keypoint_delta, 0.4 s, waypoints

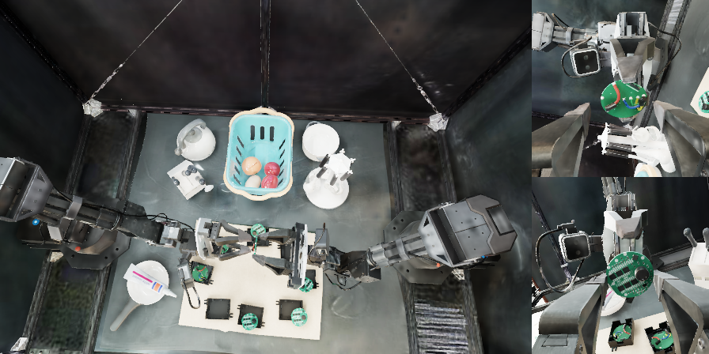R -9 749 103, -96 -22 18, 12 26 96, 41. L -37 743 108, 99 -1 -14, -3 96 -26, 57. Camera 959, 1 94 34, 100 -1 0

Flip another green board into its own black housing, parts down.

R500500500501503511499497489 L513502498499497501500506498
